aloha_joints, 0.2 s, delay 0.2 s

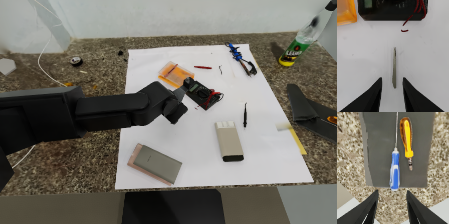R joints -60 79 85 -45 -11 68 -14, 388 -673 86, 12 16 -98, 82 -58 0, 44. L joints 49 -24 -87 106 52 35 -64, 485 1 53, 27 -28 -92, -73 -68 -1, 31. Torso joints 45. Base. Camera 219 26 516, 50 0 -87, 0 -100 0
[0.857, -0.421, -1.513, 1.854, 0.903, 0.608, -1.113, 0.31, -1.044, 1.371, 1.491, -0.787, -0.196, 1.189, -0.252, 0.44, 0.045, 0.000, 0.000, 0.000]

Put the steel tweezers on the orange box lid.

[0.823, -0.379, -1.525, 1.729, 0.909, 0.559, -1.047, 0.32, -1.044, 1.371, 1.491, -0.787, -0.195, 1.189, -0.252, 0.45, 0.045, 0.000, 0.000, 0.001]
